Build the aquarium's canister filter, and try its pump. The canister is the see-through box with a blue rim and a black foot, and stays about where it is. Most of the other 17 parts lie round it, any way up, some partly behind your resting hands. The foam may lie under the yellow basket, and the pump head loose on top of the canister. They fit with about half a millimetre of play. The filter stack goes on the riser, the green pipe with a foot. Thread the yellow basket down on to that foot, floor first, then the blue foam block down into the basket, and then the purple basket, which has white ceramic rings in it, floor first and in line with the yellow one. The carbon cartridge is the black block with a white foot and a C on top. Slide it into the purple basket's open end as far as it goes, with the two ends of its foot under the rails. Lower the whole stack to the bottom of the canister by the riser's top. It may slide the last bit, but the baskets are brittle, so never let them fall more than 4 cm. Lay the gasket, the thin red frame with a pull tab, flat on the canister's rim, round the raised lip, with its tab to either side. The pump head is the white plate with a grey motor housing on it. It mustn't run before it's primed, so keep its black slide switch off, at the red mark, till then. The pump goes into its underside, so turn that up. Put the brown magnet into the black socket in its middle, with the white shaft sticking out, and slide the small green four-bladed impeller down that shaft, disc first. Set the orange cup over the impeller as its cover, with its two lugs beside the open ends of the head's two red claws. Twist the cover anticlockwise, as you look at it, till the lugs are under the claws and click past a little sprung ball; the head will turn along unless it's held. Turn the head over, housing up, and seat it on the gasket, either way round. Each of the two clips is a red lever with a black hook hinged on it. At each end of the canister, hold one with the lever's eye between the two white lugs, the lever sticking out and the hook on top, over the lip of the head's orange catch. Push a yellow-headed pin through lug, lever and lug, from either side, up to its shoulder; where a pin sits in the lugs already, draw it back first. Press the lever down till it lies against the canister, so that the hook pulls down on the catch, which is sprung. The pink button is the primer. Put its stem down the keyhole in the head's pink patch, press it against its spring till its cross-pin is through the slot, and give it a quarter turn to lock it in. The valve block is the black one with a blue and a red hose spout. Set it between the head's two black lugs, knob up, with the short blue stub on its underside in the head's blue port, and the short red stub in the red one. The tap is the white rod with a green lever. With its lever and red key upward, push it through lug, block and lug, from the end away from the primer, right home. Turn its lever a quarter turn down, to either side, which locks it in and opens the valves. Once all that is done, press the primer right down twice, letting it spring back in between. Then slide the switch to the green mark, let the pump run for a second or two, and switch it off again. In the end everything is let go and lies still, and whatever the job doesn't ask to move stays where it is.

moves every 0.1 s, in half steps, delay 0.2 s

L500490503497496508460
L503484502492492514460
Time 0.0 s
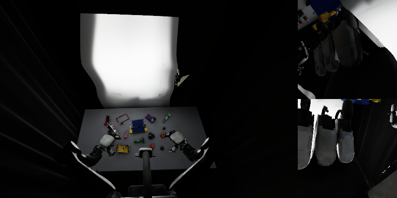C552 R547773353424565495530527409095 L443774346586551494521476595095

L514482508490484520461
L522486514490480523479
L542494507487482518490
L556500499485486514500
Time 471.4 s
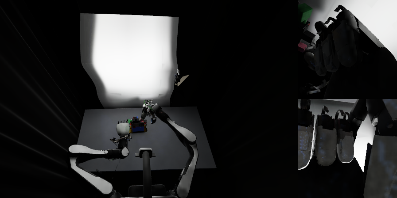C552 R493746396430564469496453412000 L462751371550569552477453585090

R506512495
R506512495
R506512495
R506510495
R505510496
R505510496
R505508496
R507508498
R507508498
R507508498
R505508496
R505508496
R505508496
R501498498
R496488502500500500500
R497478500
R496468499498498499500
R494470501
R494472505
R490472507
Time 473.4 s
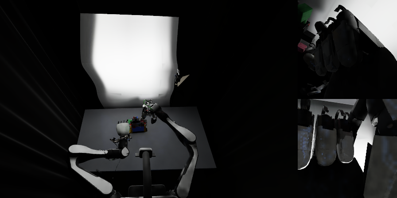C552 R493746395432566467496452412000 L462751371550569552477453585090

R491474508
R491474508
R491472508504502505500
R492478507
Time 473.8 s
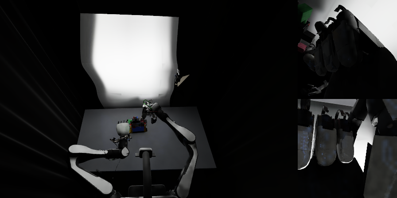C552 R493746395433566467495451413000 L462751371550569552477453585090

R491484506
R495492504
R495494504
R496494502
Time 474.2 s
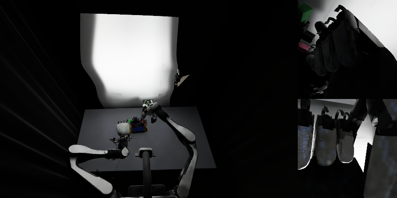C552 R493744395432566467495451413000 L462751371550569552477453585090

R499496502
hold
hold
hold
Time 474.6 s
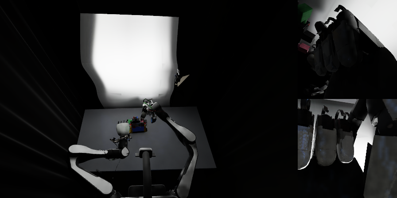C552 R493743395432565468495452413000 L462751371550569552477453585090

R500504500
R500510500
R503516500
R507522498
R509524494
R510528493
R512530494
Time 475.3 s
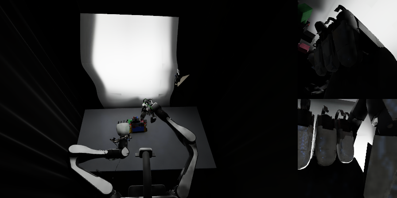C552 R492744396431565468496453412000 L462751371550569552477453585090

R510532493
R510530493496500495500
R512528491495500494500
R512528491496500492500
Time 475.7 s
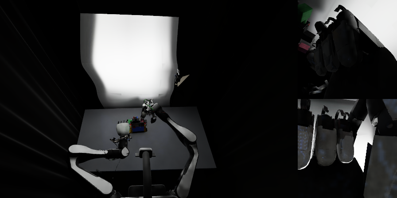C552 R492744396429564469497453412000 L462751371550569552477453585090

R513528492496500492500
R513528492496500492500
R512528491496500492500
R512526491496500495500
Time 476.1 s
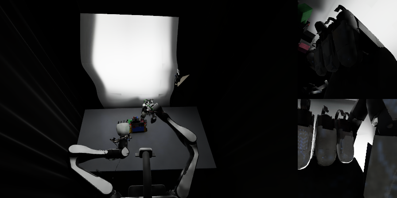C552 R492744396429563469497454412000 L462751371550569552477453585090

R510524493496500495500
R512526494496500495500
R512526494496500492500
R510524493496500492500
R510524493495500494500
